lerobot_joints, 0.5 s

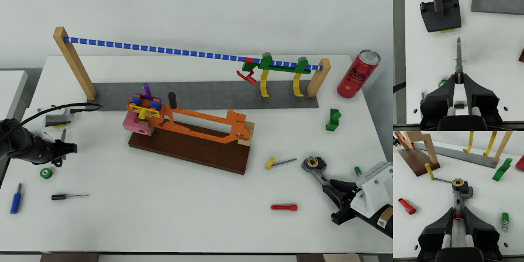R joints -57 108 -15 -92 -56 3, 233 -323 17, 69 45 -57, 54 -84 -1, 18. L joints 11 91 -43 -8 31 12, 303 353 53, 30 3 -95, 8 -100 -1, 18. Camera -4 -7 705, 50 2 -87, 1 -100 -1
{"right_j1.pos": -56.9, "right_j2.pos": 108.0, "right_j3.pos": -14.7, "right_j4.pos": -91.8, "right_j5.pos": -56.2, "right_j6.pos": 2.9, "right_grip.pos": 21, "left_j1.pos": 11.4, "left_j2.pos": 90.6, "left_j3.pos": -43.4, "left_j4.pos": -8.3, "left_j5.pos": 30.8, "left_j6.pos": 12.4, "left_grip.pos": 20}

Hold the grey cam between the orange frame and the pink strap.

{"right_j1.pos": -61.2, "right_j2.pos": 97.0, "right_j3.pos": -13.9, "right_j4.pos": -98.4, "right_j5.pos": -58.0, "right_j6.pos": 12.3, "right_grip.pos": 5, "left_j1.pos": 11.4, "left_j2.pos": 90.6, "left_j3.pos": -43.4, "left_j4.pos": -8.3, "left_j5.pos": 30.8, "left_j6.pos": 12.4, "left_grip.pos": 4}
